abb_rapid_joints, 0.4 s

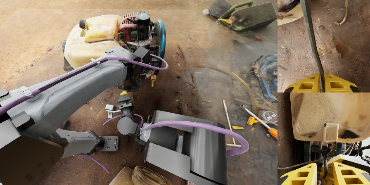R joints 73 109 24 79 60 -90, 235 76 118, 97 23 -5, 3 9 100, 15. L joints -36 94 75 -66 -12 -23, 271 54 125, 19 11 -98, -21 -97 -15, 3. Camera 57 2 557, 39 0 -92, 1 -100 0
T_ROB_R: MoveAbsJ [73.3,108.6,23.8,79.5,60.0,-89.7], vmax, fine, tool0;
T_ROB_R: g_MoveTo 15.5;
T_ROB_L: MoveAbsJ [-36.0,94.3,75.0,-65.7,-11.5,-22.6], vmax, fine, tool0;
T_ROB_L: g_MoveTo 3.2;

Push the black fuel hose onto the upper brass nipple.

T_ROB_R: MoveAbsJ [73.0,108.6,23.8,79.2,59.8,-89.7], vmax, fine, tool0;
T_ROB_R: g_MoveTo 0.0;
T_ROB_L: MoveAbsJ [-36.0,94.3,75.1,-65.6,-11.6,-22.6], vmax, fine, tool0;
T_ROB_L: g_MoveTo 0.0;
